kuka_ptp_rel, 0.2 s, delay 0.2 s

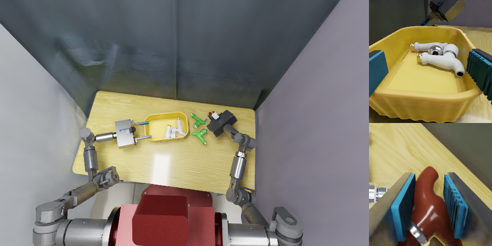R joints 130 -102 -68 -65 9 63 -65, 589 -199 38, 68 31 -66, 60 -76 27, 25. L joints -114 -98 64 -67 -65 94 95, 472 161 73, 27 -95 -13, -96 -28 0, 74. Camera 76 -43 1124, 39 0 -92, 3 -100 1

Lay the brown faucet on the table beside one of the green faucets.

R: PTP_REL {A1 -0.06, A2 1.17, A3 -2.00, A4 0.53, A5 1.16, A6 -0.67, A7 1.26}
R: GRIP(43.8)
L: PTP_REL {A1 0.16, A2 -0.11, A3 0.02, A4 -0.25, A5 0.02, A6 0.00, A7 -0.05}
